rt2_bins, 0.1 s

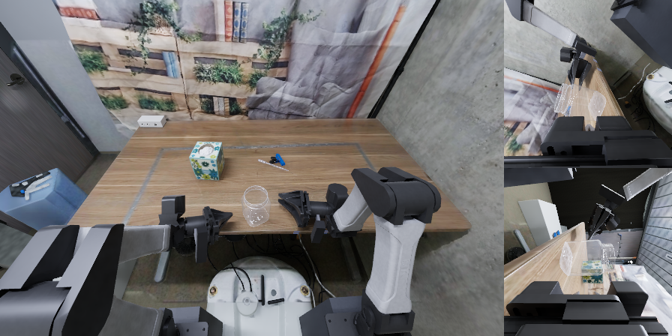R 371 -87 60, 15 99 -4, 8 3 100, 30. L 310 102 67, 23 -93 -29, -49 14 -86, 0. Camera -16 33 627, 69 -2 -72, -5 -100 -1

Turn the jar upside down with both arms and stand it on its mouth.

0 128 128 128 128 128 128 150 128 128 128 128 128 128 255
